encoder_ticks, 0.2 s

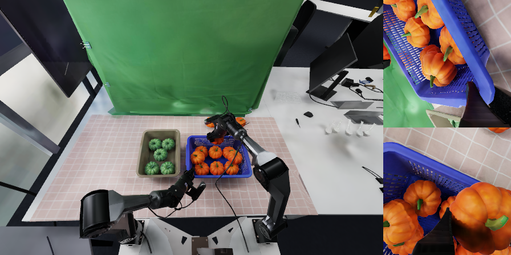R joints 26 115 -106 -5 71 3, 425 -109 143, 26 2 -97, 41 -91 9, 76. L joints -68 83 -36 73 32 1, 225 43 92, 66 -28 -70, -52 50 -69, 18. Camera -68 57 852, 62 -3 -78, -1 -100 3
2342,3352,847,1986,2851,2082,76,1276,2996,1636,2875,2411,2056,18

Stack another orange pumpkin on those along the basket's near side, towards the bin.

2401,3299,928,1965,2853,2147,70,1276,2996,1636,2875,2411,2056,13
